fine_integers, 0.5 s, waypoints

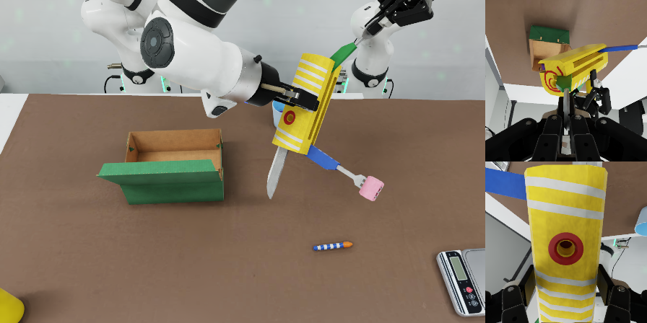R 515 80 354, -32 69 -65, -65 -66 -38, 68. L 452 200 486, 16 -64 -75, 97 24 0, 6. Camera 1064 -33 896, -59 -1 -81, -1 100 0
51485,8025,35395,-22839,7284,7534,6844,45215,19963,48645,15495,19715,-5839,606

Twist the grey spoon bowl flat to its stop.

51379,8117,35462,-22818,7296,7553,2796,45190,19875,48693,20421,13456,-3056,36
